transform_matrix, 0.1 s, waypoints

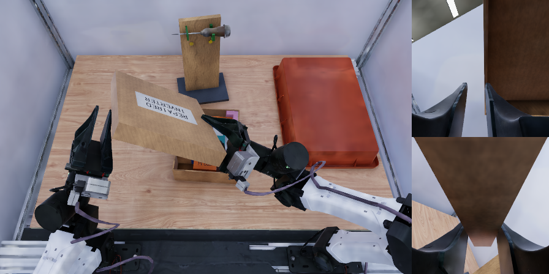R 217 26 348, 23 90 37, 52 -44 74, 33. L 189 223 432, 49 -44 75, 3 -85 -52, 22. Camera -164 10 947, 51 2 -86, 1 -100 -1
right matrix: -0.823 0.519 0.231 0.217 -0.022 -0.435 0.900 0.026 0.568 0.735 0.369 0.348; gripper: 0.033
left matrix: -0.870 0.029 0.492 0.189 -0.278 -0.852 -0.443 0.223 0.407 -0.522 0.749 0.432; gripper: 0.022

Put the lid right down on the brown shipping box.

right matrix: -0.823 0.515 0.240 0.217 -0.017 -0.446 0.895 0.026 0.568 0.732 0.376 0.348; gripper: 0.000
left matrix: -0.863 -0.010 0.506 0.183 -0.263 -0.846 -0.465 0.225 0.433 -0.533 0.727 0.408
